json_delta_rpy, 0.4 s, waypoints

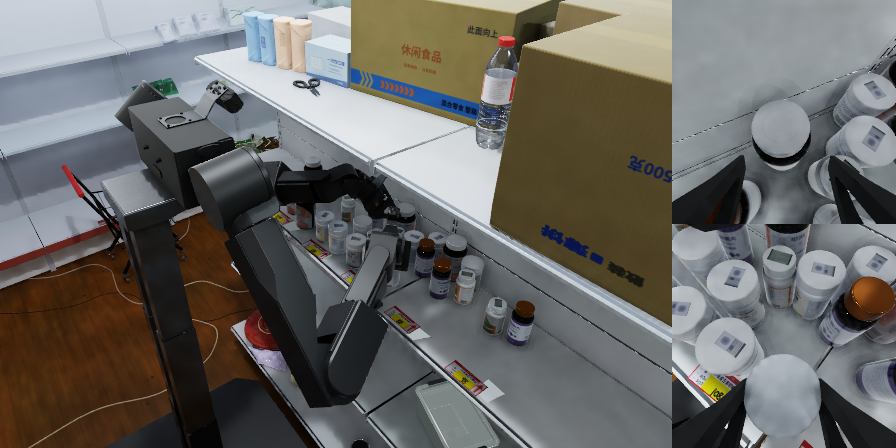R 387 -209 99, 54 43 -72, 63 -77 1, 52. L 520 -65 120, 70 -31 -64, -42 -91 -1, 65. Camera -298 -921 870, 49 67 -56, 81 -59 0

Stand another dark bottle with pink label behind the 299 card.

{"right": {"position": {"x": -7.0, "y": 4.8, "z": -17.9}, "rotation": {"roll": -0.2, "pitch": 1.3, "yaw": 0.5}, "grip": 0.12}, "left": {"position": {"x": 15.1, "y": -5.2, "z": 10.1}, "rotation": {"roll": -1.7, "pitch": -2.0, "yaw": 2.5}, "grip": 0.66}}
